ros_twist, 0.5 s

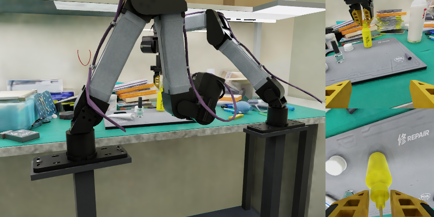R 404 -85 117, 3 1 -100, -42 -91 -2, 20. L 121 -47 84, 94 -32 -7, -33 -94 -12, 65. Camera -582 382 238, 89 -42 -19, -43 -90 -1

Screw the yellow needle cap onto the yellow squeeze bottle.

right_twist: {linear: {x: -0.027, y: 0.016, z: 0.038}, angular: {x: 0.01, y: -0.02, z: 0.03}}
right_gripper: {position: 0.009}
left_twist: {linear: {x: 0.053, y: -0.018, z: -0.002}, angular: {x: -0.07, y: 0.02, z: 0.00}}
left_gripper: {position: 0.065}
